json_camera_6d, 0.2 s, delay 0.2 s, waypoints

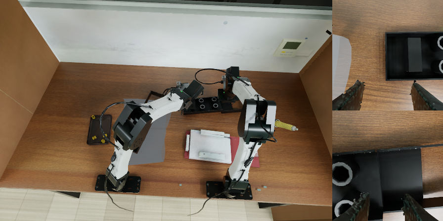R 325 -62 1027, 10 22 97, 99 0 -10, 33. L 93 -38 966, 8 -2 100, 99 -8 -8, 50. Camera 925, 2 -52 -85
{"right": {"position": [0.325, -0.062, 1.027], "rotation": [0.018, -0.976, 0.217, 0.995, -0.004, -0.102], "gripper": 0.033}, "left": {"position": [0.093, -0.038, 0.966], "rotation": [-0.077, -0.997, -0.016, 0.994, -0.076, -0.080], "gripper": 0.050}}

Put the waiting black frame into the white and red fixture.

{"right": {"position": [0.439, -0.076, 1.018], "rotation": [-0.061, -0.987, 0.146, 0.993, -0.075, -0.093], "gripper": 0.034}, "left": {"position": [0.145, -0.049, 1.020], "rotation": [-0.089, -0.995, -0.035, 0.996, -0.088, -0.027], "gripper": 0.045}}
